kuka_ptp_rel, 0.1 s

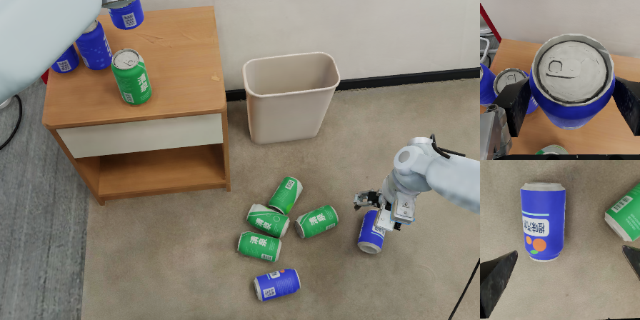R joints 16 34 -92 73 -33 30 -31, 467 -424 146, 9 3 -100, 44 90 6, 94. L joints 127 76 -92 -55 -154 28 -50, 816 109 660, 72 9 -68, 14 -99 2, 66. Camera 86 1 1193, 50 -9 -86, -17 -98 0

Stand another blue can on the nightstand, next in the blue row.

R: PTP_REL {A1 -0.43, A2 0.79, A3 -0.04, A4 -1.63, A5 0.94, A6 0.77, A7 -0.39}
R: GRIP(93.2)
L: PTP_REL {A1 0.37, A2 0.62, A3 -0.02, A4 1.03, A5 -0.06, A6 -0.25, A7 -0.35}
L: GRIP(25.1)
